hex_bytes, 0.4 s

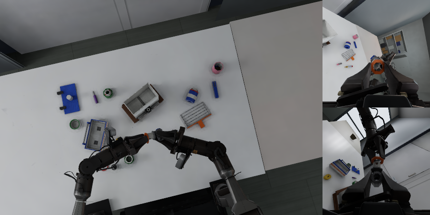R -12 1142 60, -96 -6 26, 18 -85 49, 26. L -70 1120 53, 86 23 46, 38 -89 -24, 37. Camera 1499, 0 99 15, 100 0 0

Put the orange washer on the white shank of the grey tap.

8067FB806800800800FFD8387DC7EA7F57D580AAD0
